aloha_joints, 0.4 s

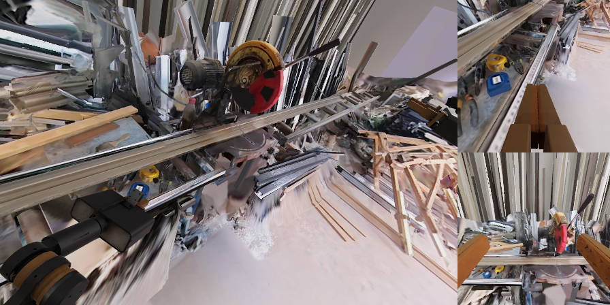R joints 52 -19 160 101 13 32 -110, 586 -680 607, 92 39 5, 39 -92 0, 72. L joints -141 -118 138 -82 11 46 -1, 703 -112 168, 59 -68 -44, -76 -66 0, 0. Base. Head -30 42. Camera 339 -16 677, 64 -51 -58, -38 -86 33
[-2.462, -2.059, 2.406, -1.425, 0.188, 0.806, -0.012, 0.00, 0.904, -0.335, 2.795, 1.763, 0.235, 0.556, -1.921, 1.00, 0.000, 0.000, 0.000, -0.522, 0.732]

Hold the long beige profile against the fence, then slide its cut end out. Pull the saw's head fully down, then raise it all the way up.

[-2.462, -2.059, 2.406, -1.425, 0.188, 0.806, -0.012, 0.00, 0.904, -0.335, 2.795, 1.763, 0.235, 0.556, -1.921, 1.00, 0.017, -0.008, -0.001, -0.521, 0.733]
